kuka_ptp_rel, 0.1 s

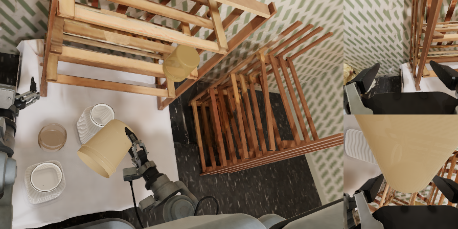R joints -102 58 8 128 -91 -16 -10, 352 -94 266, 91 28 -30, 22 30 93, 100. L joints 78 -77 -30 -115 -11 22 3, 537 223 305, 95 -11 -29, -12 -99 -1, 100. Camera 138 192 1028, 30 -51 -81, -19 -86 47

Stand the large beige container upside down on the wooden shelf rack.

R: PTP_REL {A1 1.01, A2 -0.51, A3 -0.76, A4 0.03, A5 -7.50, A6 -1.58, A7 -1.37}
R: GRIP(58.7)
